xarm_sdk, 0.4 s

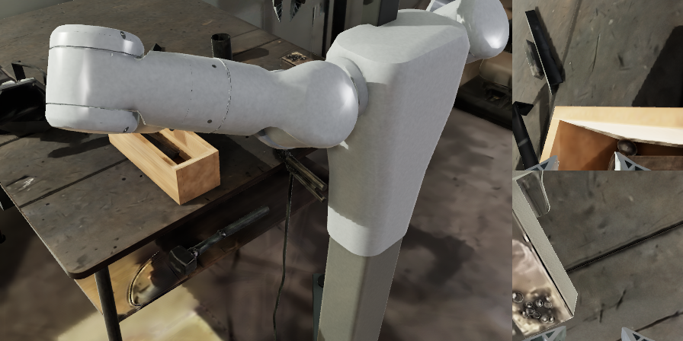R 471 -213 588, 16 -7 -98, 42 91 1, 23. L 459 179 507, 74 -45 -50, -64 -25 -73, 24. Camera -446 660 1107, 60 -51 -62, -65 -76 0
right.set_servo_cartesian([470.9, -213.2, 588.0, 179.6, 10.1, 155.1])
right.set_gripper_position(238)
left.set_servo_cartesian([459.1, 179.0, 507.3, -124.4, -27.9, -103.3])
left.set_gripper_position(246)

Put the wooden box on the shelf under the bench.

right.set_servo_cartesian([470.9, -213.3, 587.9, 179.6, 10.2, 155.1])
right.set_gripper_position(233)
left.set_servo_cartesian([438.1, 176.9, 502.9, -127.5, -36.0, -93.2])
left.set_gripper_position(241)
